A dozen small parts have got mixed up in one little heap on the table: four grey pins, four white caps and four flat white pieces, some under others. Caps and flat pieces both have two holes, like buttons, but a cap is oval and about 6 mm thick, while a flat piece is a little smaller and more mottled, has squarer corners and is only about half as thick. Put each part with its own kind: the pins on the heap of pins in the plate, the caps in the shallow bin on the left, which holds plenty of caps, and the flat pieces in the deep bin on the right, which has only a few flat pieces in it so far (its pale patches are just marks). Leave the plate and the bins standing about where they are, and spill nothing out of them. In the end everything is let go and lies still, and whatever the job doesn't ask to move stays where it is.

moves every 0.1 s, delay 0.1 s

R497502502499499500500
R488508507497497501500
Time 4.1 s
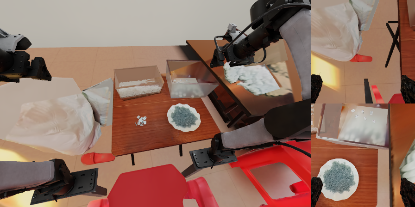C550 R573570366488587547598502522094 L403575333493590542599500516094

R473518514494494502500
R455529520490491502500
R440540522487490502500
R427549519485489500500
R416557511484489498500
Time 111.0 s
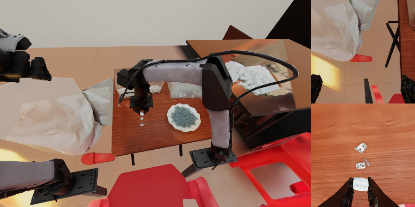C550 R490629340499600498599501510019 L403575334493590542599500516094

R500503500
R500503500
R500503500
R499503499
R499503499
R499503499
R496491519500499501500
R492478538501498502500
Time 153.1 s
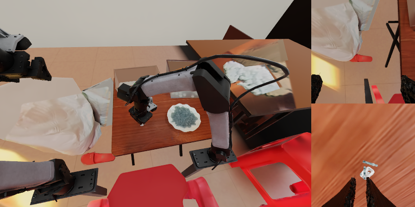C550 R489644335497600500579503438015 L403575334493590542599500516094

R503512499499500497500
R503513499499500497500
R503511499
R502508499
R502508499
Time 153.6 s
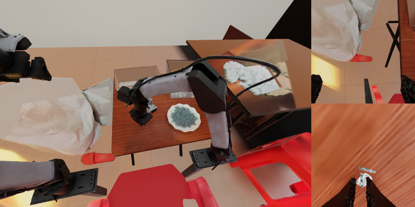C550 R489646335499600499579501438015 L403575334493590542599500516094

R502508500
R502508500
R502508499499499498495
R502508499499499498495
R501507500500499499495
R501507501500500499495
R501507500500500499495
R502506500500500499495
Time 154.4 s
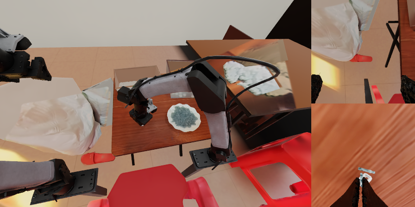C550 R489647335499600499579500438003 L403575334493590542599500516094

R501506500
R501506500
R501506500
R502506500
R501491501500499500507
R500477501
R500455501
R499435501
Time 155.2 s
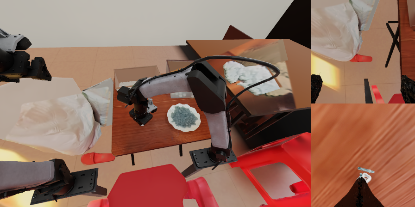C550 R489645335501600498579499438001 L403575334493590542599500516094

R500442501
R505457499
R509471497
R506474498
R502474500502500504500
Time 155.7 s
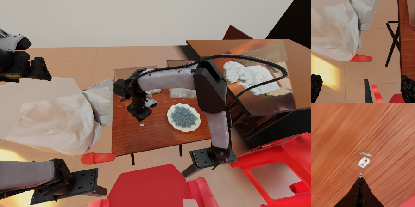C550 R489636335503600497579496438001 L403575334493590542599500516094

R499476502503500505500
R497481502503500504500
R497491502
R499500502
R501504501
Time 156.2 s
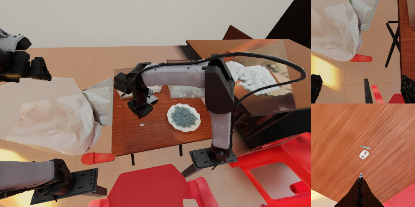C550 R489629335499600499579501438001 L403575334493590542599500516094

R501504501
R500504500
R500504500
R500504500
R500504500
R500504500
R500504500
R500504500
R510501502499492500500
R521498505499484500500
R529494506499477500500
R530485510501474503500
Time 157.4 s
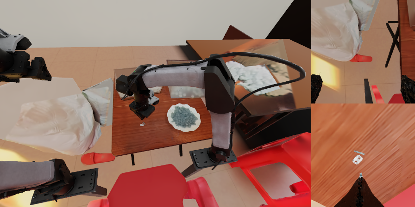C550 R493631335503600498583496445001 L403575334493590542599500516094

R528480511501471506500
R528483510501469505500
R528489510501469504500
R528493510501469504500
R529495509501469504500
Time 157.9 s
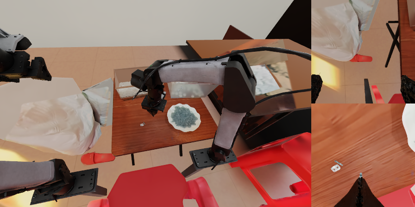C550 R506628338503600497596497473001 L403575334493590542599500516094

R528495511502468505500
R527495511502468505500
R526495511502468505500
R526496511502468505500
R527497511502468505500
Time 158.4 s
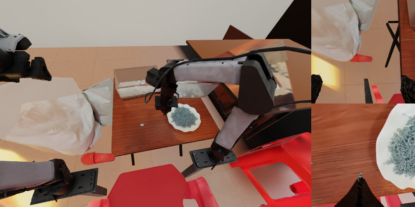C550 R521628341503600496599498511001 L403575334493590542599500516094

R527497511502468505500
R527497512502467505500
R526498512503467505500
R526499511503467505500
R525505511503473504500
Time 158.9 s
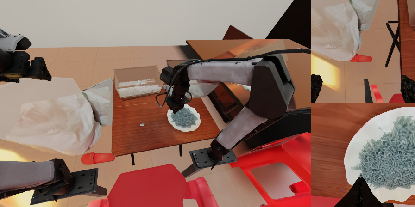C550 R533629344503600495592500540001 L403575334493590542599500516094

R523509511503480504500
R517510510503486504500
R510510510504490504500
R504509510505493505500
R502509509505496505500
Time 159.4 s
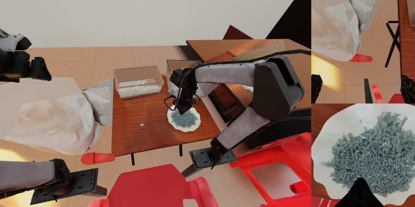C550 R543634346503600493582501557001 L403575334493590542599500516094

R501507509505497504500
R500505509505498504500
R500505509505498504500
R501506508504499504500
R500504507504499503500
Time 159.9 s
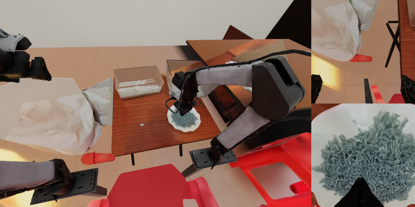C550 R545638347502600494581501558001 L403575334493590542599500516094

R498503507504499503500
R497503507503499503500
R497503506503499503525
R497502505502499503525
R498502504502499503515
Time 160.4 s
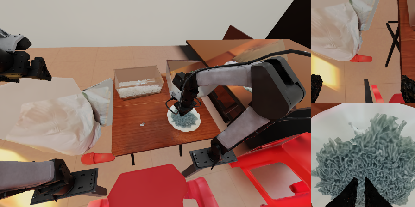C550 R544639347501600496581501559025 L403575334493590542599500516094

R498501504502499503500
R498501503502500502500
R498501504502500502500
R498500503
R498500502
